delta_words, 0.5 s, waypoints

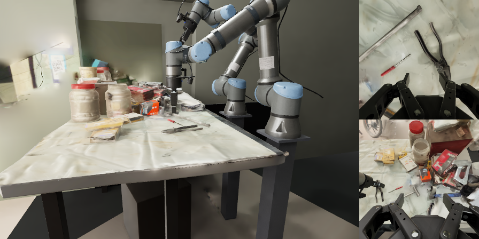R -5 -135 1313, -49 87 -11, -20 1 98, 88. L -27 198 975, 0 100 1, 2 1 -100, 71. Camera 289, 0 24 97, 100 0 0

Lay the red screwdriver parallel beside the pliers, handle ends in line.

R right 0 L left 18 away 115 cw 51 close 1
